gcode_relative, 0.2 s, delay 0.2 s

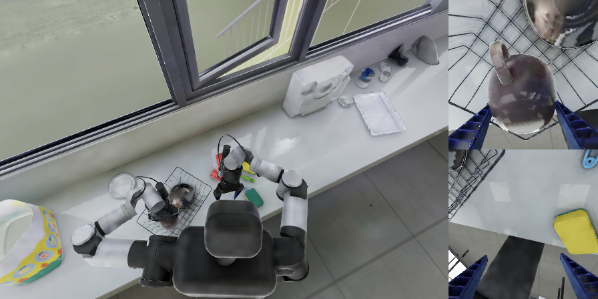R 273 4 147, -43 21 -88, 34 -87 -37, 98. L 180 305 113, -11 -3 -99, 24 -97 1, 83. Camera -9 -16 1326, 44 3 -90, 2 -100 -2

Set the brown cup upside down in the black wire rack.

T1 G91 G1 X-4.8 Y-22.4 Z-20.7 A-3.7 B-6.8 C11.2 S97.8
T2 G91 G1 X-0.3 Y0.1 Z-0.2 A0.0 B0.0 C0.0 S59.8
